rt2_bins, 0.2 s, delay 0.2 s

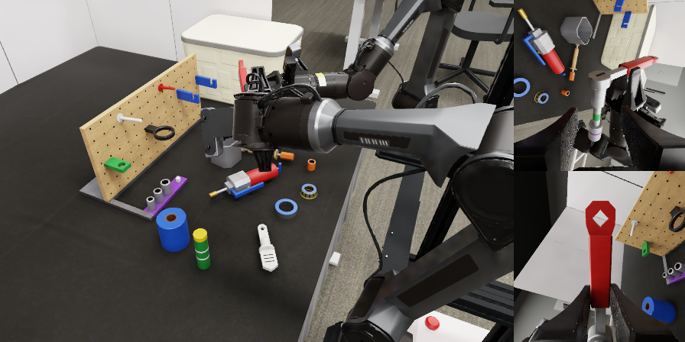R 322 -19 269, 83 55 1, 19 -26 -95, 20. L 256 84 280, 28 -81 -52, 27 -45 85, 46. Camera 50 620 639, 29 -71 -64, -93 -38 1

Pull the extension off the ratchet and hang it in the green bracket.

0 127 129 128 128 128 129 255 129 120 119 132 125 126 138
